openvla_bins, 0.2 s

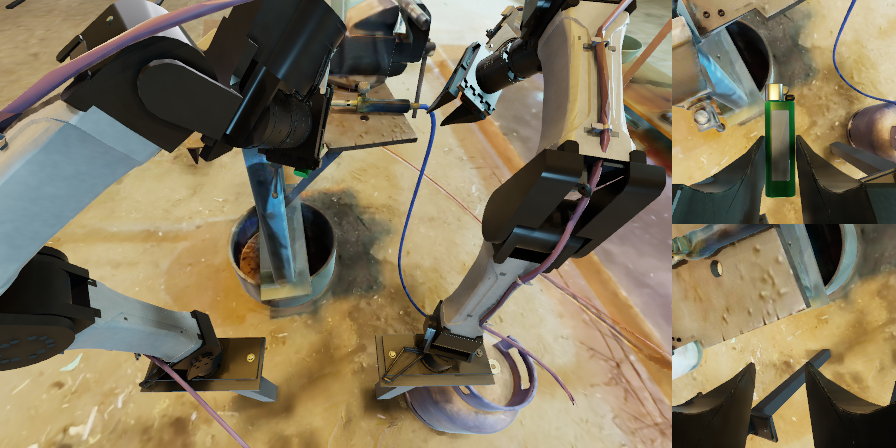R 202 -216 543, -38 -3 92, 81 48 35, 37. L -40 -107 415, 24 -26 94, 95 26 -17, 22. Camera 1352, 1 -58 -81

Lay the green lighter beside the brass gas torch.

124 122 133 128 121 139 93 148 119 138 127 127 127 23
